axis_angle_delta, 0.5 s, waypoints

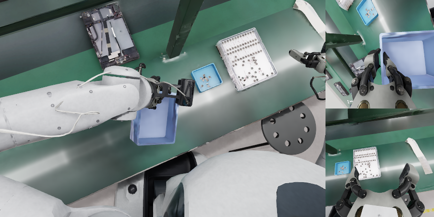R 457 -349 215, 80 20 -57, 25 -97 0, 121. L 305 125 182, 21 -45 -87, -95 9 -28, 5. Camera 149 200 854, 16 -11 -98, -2 -99 11

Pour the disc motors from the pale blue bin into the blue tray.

left position: 1.6 11.0 -1.6; rotation: -0.62 0.31 0.72 40.1; gripper: 0.0
